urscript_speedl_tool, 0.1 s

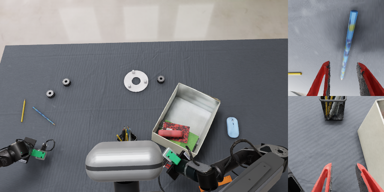R 96 1030 185, -50 76 41, 62 -1 78, 30. L -562 1162 266, -28 93 25, -29 16 -94, 31. Camera 1208, 0 90 43, 100 0 0

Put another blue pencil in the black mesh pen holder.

speedl(in_tool([0.000, 0.000, 0.000, 0.00, 0.00, 0.00]), a=5) # right
rq_move(169) # right
speedl(in_tool([-0.009, 0.016, 0.048, 0.00, 0.00, 0.00]), a=5) # left
rq_move(164) # left
